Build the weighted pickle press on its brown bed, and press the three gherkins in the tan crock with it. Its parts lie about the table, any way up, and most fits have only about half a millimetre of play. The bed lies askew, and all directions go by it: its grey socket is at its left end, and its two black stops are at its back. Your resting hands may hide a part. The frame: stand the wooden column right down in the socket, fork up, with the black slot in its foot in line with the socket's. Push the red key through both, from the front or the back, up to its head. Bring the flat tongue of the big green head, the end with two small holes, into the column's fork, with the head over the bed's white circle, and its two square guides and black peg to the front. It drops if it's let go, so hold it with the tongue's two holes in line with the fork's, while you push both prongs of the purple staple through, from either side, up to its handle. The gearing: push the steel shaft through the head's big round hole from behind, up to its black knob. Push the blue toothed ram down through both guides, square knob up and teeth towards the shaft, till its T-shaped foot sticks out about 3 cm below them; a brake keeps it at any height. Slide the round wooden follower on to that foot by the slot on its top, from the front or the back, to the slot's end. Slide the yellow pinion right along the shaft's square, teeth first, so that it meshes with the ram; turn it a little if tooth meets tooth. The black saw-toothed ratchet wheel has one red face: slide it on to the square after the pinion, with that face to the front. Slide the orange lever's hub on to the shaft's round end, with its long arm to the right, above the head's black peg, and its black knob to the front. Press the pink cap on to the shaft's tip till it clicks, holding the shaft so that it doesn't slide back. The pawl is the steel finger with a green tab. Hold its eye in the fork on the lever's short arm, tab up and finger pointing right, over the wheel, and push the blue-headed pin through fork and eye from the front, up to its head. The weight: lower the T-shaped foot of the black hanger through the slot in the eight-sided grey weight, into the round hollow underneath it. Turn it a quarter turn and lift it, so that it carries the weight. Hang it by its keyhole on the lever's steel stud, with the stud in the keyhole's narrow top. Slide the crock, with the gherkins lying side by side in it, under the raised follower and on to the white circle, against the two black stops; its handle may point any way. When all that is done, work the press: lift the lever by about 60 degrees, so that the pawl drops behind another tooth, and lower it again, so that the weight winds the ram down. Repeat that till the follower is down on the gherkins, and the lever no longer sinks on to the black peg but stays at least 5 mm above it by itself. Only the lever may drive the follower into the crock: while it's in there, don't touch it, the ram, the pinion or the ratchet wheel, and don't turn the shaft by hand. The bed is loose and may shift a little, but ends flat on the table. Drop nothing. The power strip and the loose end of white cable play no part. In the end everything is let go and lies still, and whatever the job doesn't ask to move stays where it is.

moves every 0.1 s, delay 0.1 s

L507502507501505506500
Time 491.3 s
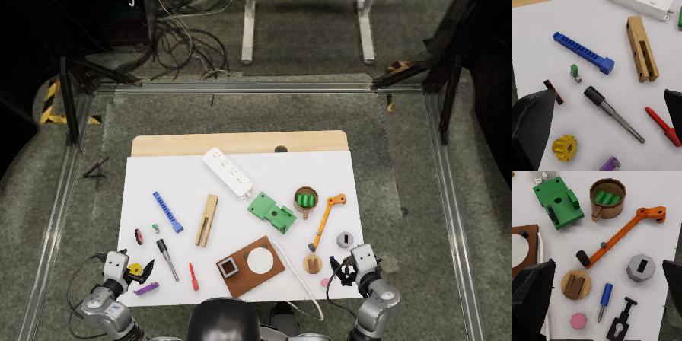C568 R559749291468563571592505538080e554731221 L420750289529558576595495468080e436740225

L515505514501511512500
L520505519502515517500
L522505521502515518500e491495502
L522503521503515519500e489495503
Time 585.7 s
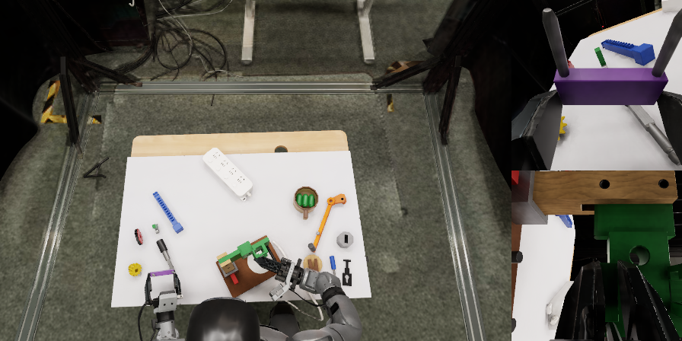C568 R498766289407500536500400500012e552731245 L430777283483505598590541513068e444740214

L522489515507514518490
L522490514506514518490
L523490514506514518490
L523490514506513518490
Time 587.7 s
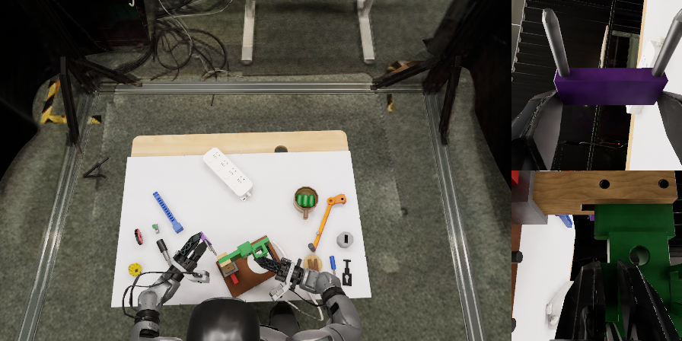C568 R498766289407500536500400500012e552731245 L463762305560497580511599495068e433739230

L507492506504503505490
L506492503504503504490
L507491502504503504490
L507492501504502504490
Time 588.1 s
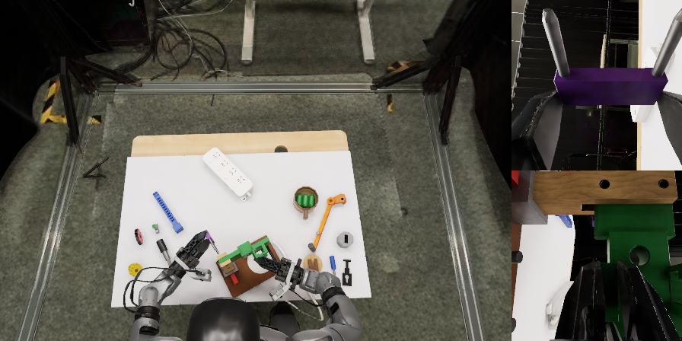C568 R498766289407500536500400500012e552731245 L465761305564499577505600497068e432739231

L507492501504502504490
L507491502504502504490
L505492503503502502490
L502493504
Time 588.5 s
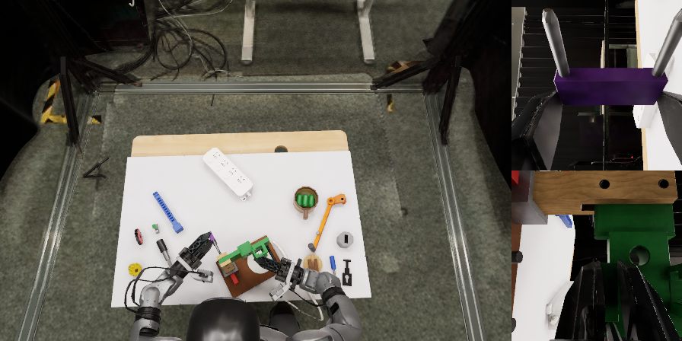C568 R498766289407500536500400500012e552731245 L468760304566501575500600498068e432739231

L500494504
L499494505
L499494505
L499494505
L499494505
L499493505
L499493505
L499493505
L499493505
L499493505
L499494504
L498496503
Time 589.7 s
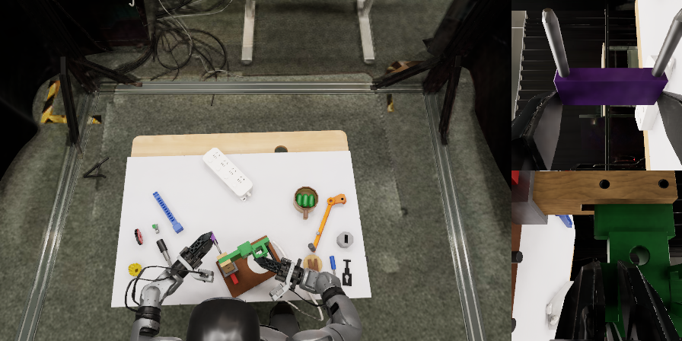C568 R498766289407500536500400500012e552731245 L468760305567501574500600499068e432738231

L499497502
L499497502
L499497502
L499498502
L499498502
L499498502
L499498502
L499499501
L499499501
L499499501
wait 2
L500499499
L501499496
L502499494
L503499494500499499490
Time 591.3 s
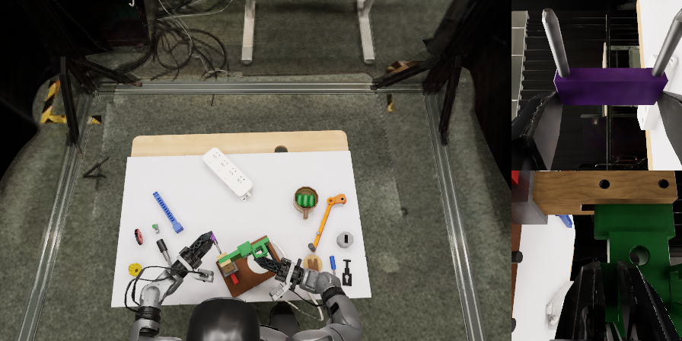C568 R498766289407500536500400500012e552731245 L468759304567500574500600500068e432738230

L503499496
L502499498
hold
hold
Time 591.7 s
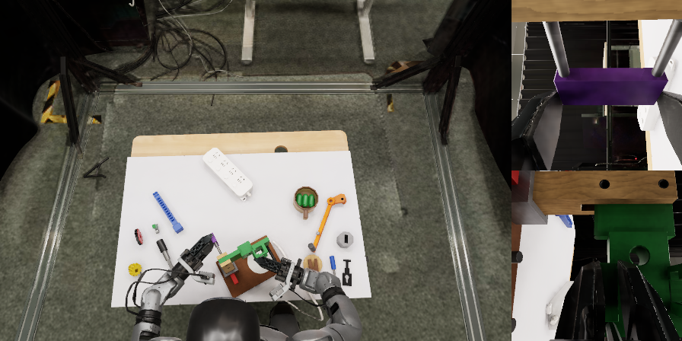C568 R498766289407500536500400500012e552731245 L469759303566500575500600500068e432739229

hold
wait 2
L500500499
L501500498
L501500498
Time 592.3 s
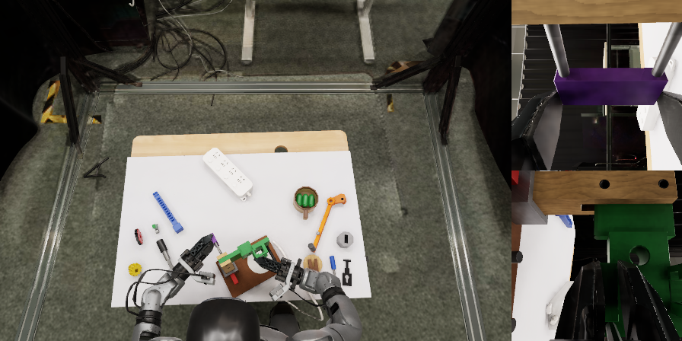C568 R498766289407500536500400500012e552731245 L469759303566500575501600500068e433739228

L502499498499499499490
L502500497
L502499497
L502499496
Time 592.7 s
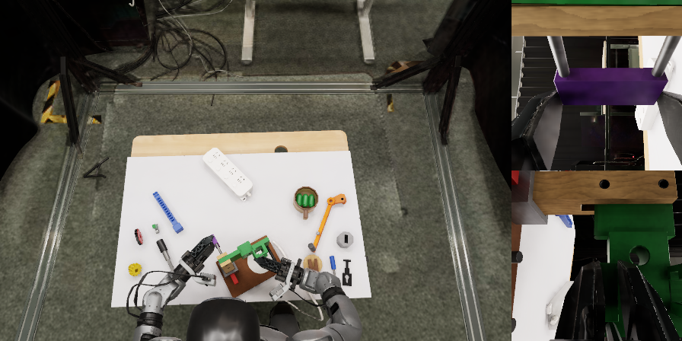C568 R498766289407500536500400500012e552731245 L470759302565500576501600499068e433739227

L503500495
L503500494
L504500494
L505500493
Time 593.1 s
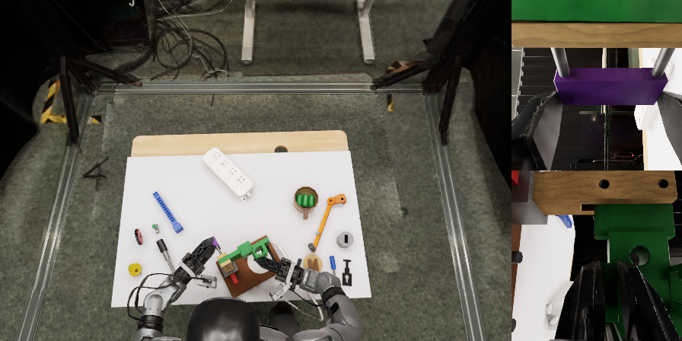C568 R498765289407500536500400500012e552731245 L470759300564500577502600499068e434739225

L506500493
L500500500500500500490
hold
hold
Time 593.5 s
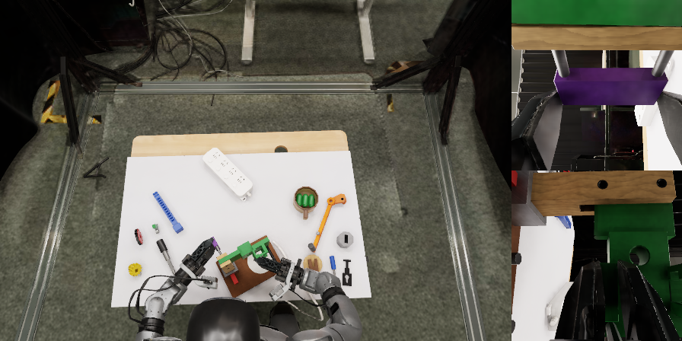C568 R498765289407500536501400500012e552731245 L470759300563500577502600499068e434739224

hold
hold
L500499501501502500490
L501499502501504501490
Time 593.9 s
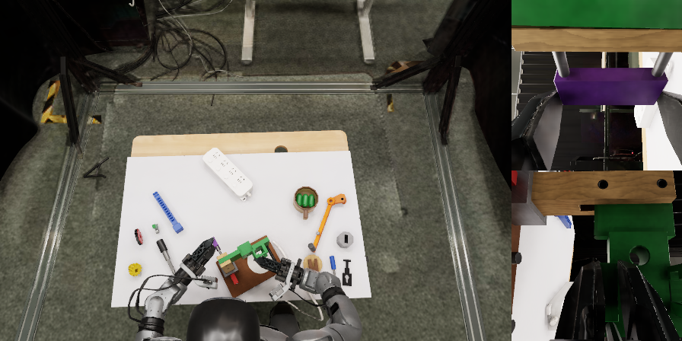C568 R498765289407500536500400500012e552731245 L470759300564500577502600498068e434739225

L501499502501503501490
hold
hold
hold
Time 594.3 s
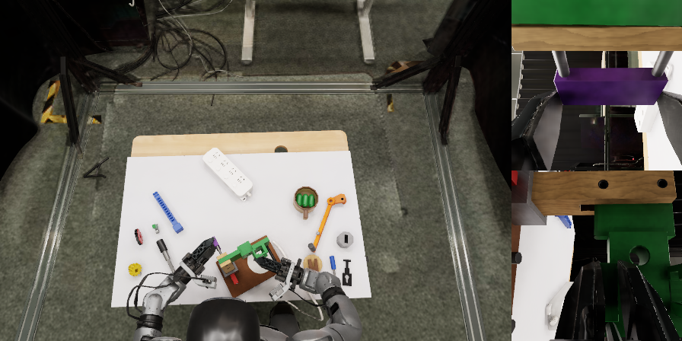C568 R498765289407500536500400500012e552731245 L470759300566500575501600498068e433739226

hold
R500500500501501499490
hold
hold
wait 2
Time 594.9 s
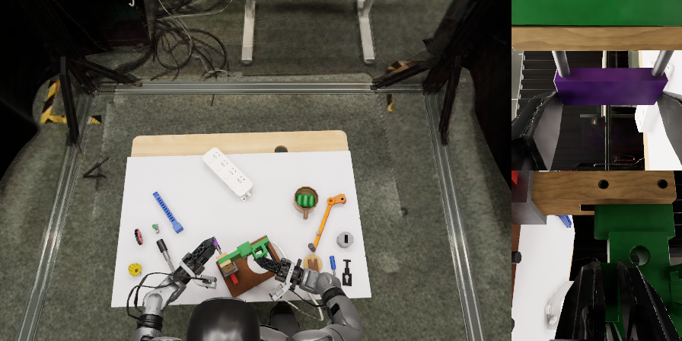C568 R498765288407500537500400500012e552731245 L470759300566500575501600499068e433739226

L501500499
L502500498
L502500496
L503500495
L505500493
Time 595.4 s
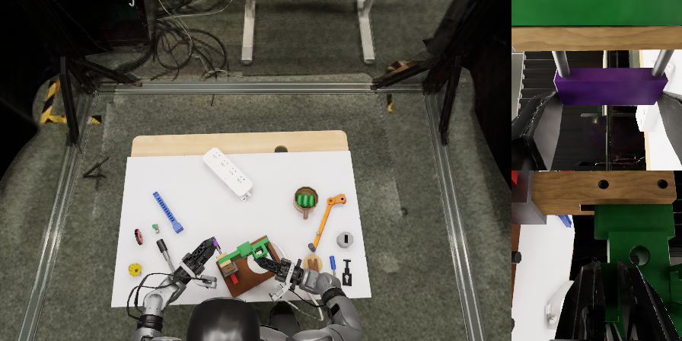C568 R498765288407500537500400500012e552731244 L470759300565500576500600500068e433739226

L500500500500500500490
hold
hold
hold
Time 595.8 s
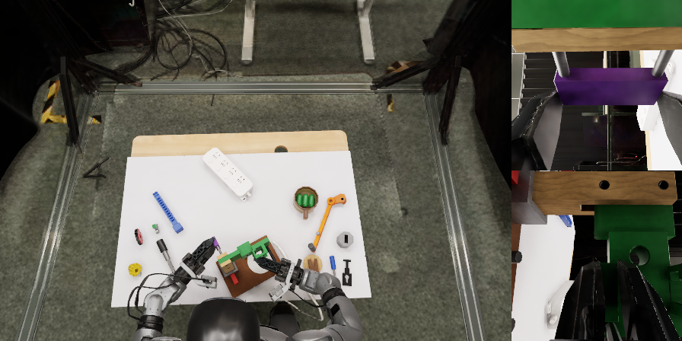C568 R498765288407500537499400500012e552731244 L470759300565500576500600500068e433739225

hold
L500501500
L500501501498500499490
hold
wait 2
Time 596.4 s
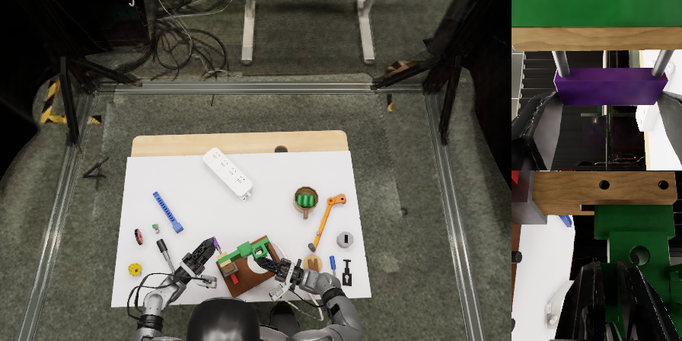C568 R498765288407500537499400500012e552731244 L470759300566500575501600499068e433739226

hold
R501499501
hold
hold
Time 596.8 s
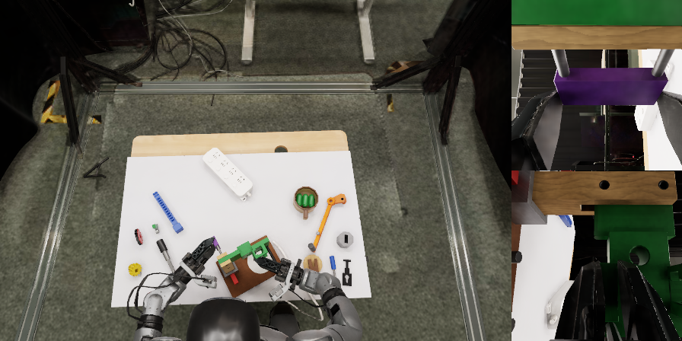C568 R498765289407500537499400500012e552731244 L470759301566501576501600498068e433739226

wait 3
L501500498499501499490
L501500497
L502501496
L503500495
L504500493
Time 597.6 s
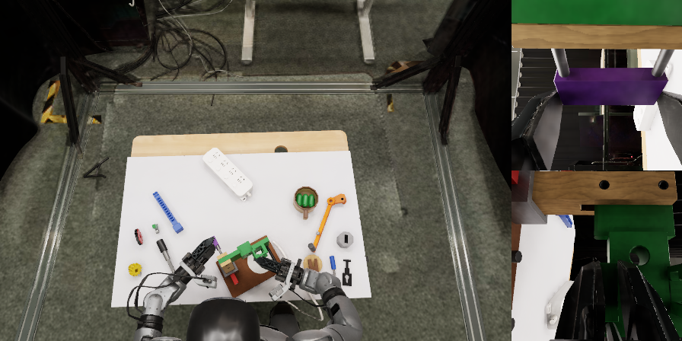C568 R498765289407501537499400500012e552731245 L470759300565501576502600498068e433739225

L505500491
L505500491
L506500490
L500500500500500500490
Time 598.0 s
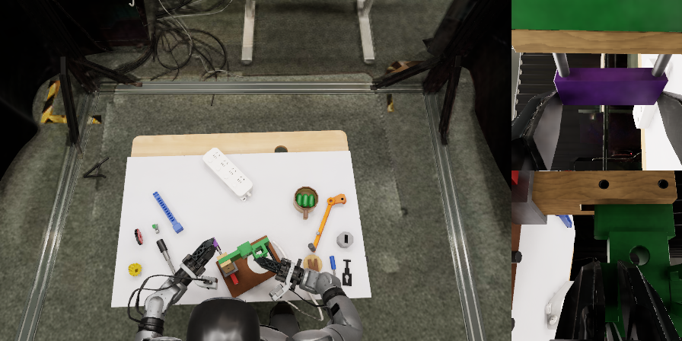C568 R498765289407500536499400500012e552731245 L470759300564501577502600498068e434739224

L500500500
hold
hold
hold
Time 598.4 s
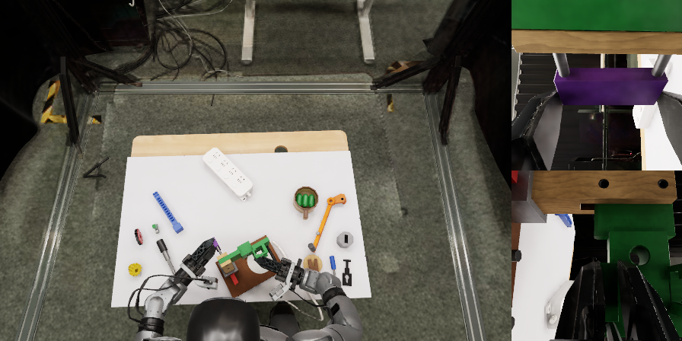C568 R498765289407500537499400500012e552731245 L470759300564501577502600497068e434739224

L500500500
L501500501500502500490
hold
hold
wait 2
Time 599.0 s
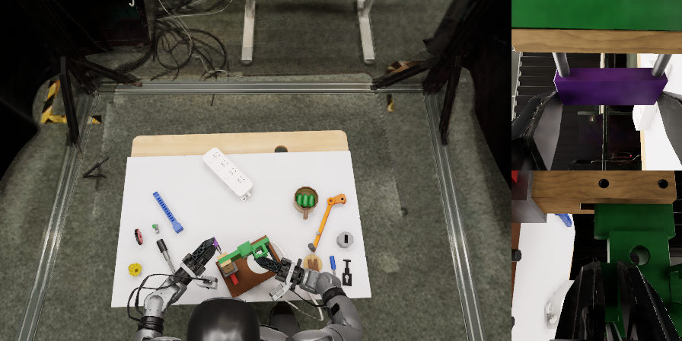C568 R498765289407500537499400500012e552731245 L470759300565501576502600497068e433739225

R499500501499499500490
hold
hold
hold
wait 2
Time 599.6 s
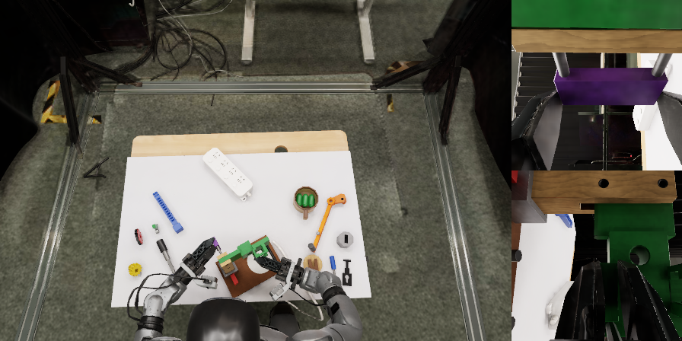C568 R498765289407501536499400501012e552731245 L470759300565501576501600497068e433739225

R499501500
hold
hold
hold
hold
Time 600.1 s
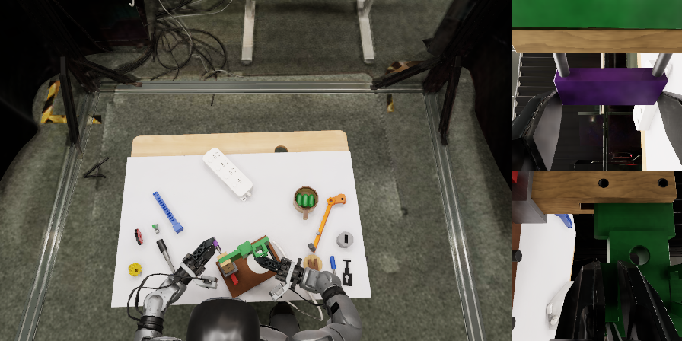C568 R498765289407501536500400501012e552731245 L470759300565501576501600497068e433739225

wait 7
L501500499
L501500498
L502500497
L502499497501500501490
L502499496
L503500496
L500500500500500500490
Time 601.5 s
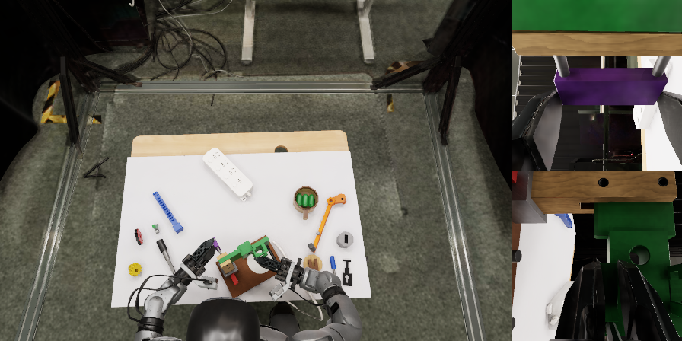C568 R498765289407500536500400501012e552731245 L470759300564501577501600498068e433739224

hold
hold
hold
hold
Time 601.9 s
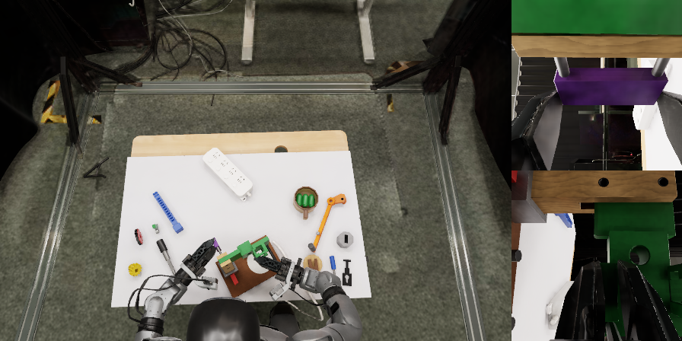C568 R498765289407500536500400501012e552731245 L470759299565501576501600498068e433739224

hold
L499500501
L499500502500501500490
L500500502
L499500502
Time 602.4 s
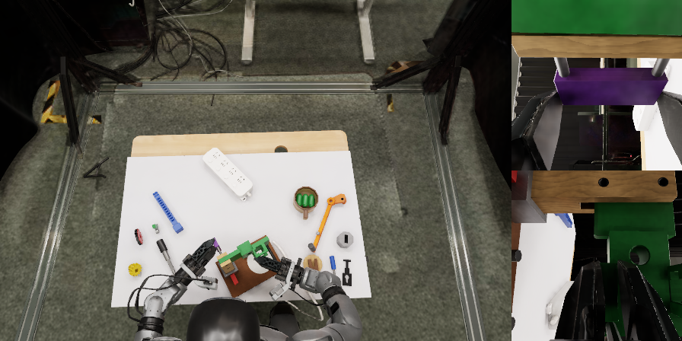C568 R498765289407500536500400501012e552731245 L471759300566501575502600497068e433739225

L499500502
hold
L499499502
L499499502
L499499501
hold
L499499502
L499499502
L499499501
L499499502
L499499502
L499500502
L499499502
L499500501
L499499501
L499499502
hold
L499500502
L499500501
L499499501
L499499502
L499499502
hold
L499499502
R500500499500501500490 L499499502
L499499501
